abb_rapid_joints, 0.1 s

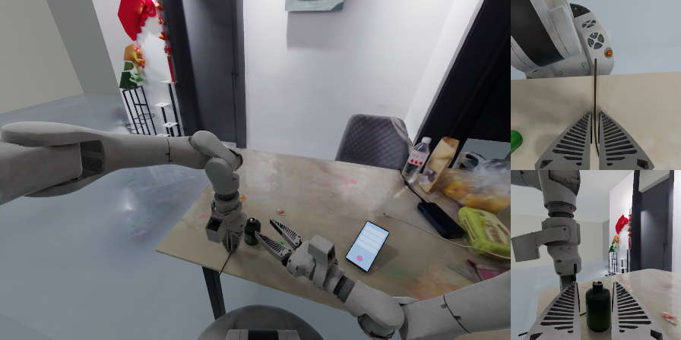R joints -19 -55 -126 -95 38 58 -32, 315 -8 118, 69 72 1, 72 -69 -3, 61. L joints -8 35 100 -87 32 -53 -61, 317 106 17, 0 0 -100, 34 94 0, 12. Base. Camera -116 25 629, 83 0 -56, 1 -100 0
T_ROB_R: MoveAbsJ [-19.3,-54.6,-125.9,-95.1,37.9,57.9,-32.2], vmax, fine, tool0;
T_ROB_R: g_MoveTo 60.7;
T_ROB_L: MoveAbsJ [-8.5,35.3,99.7,-86.5,32.2,-52.8,-61.4], vmax, fine, tool0;
T_ROB_L: g_MoveTo 11.5;
Set_base [0.0,0.0,0.0];

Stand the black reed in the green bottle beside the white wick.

T_ROB_R: g_MoveTo 62.4;
T_ROB_L: MoveAbsJ [-10.5,34.9,102.9,-86.6,32.2,-51.9,-59.0], vmax, fine, tool0;
T_ROB_L: g_MoveTo 11.2;
